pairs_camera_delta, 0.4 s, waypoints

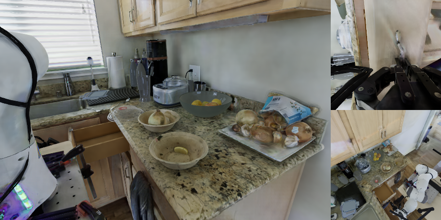R -554 214 962, 85 4 53, -19 95 24, 13. Camera 402, -4 -93 -36

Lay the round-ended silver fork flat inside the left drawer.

position x=-9 y=+1 z=-4 rotation rx=+0.0 ry=+0.9 rz=+0.2 grip=+23
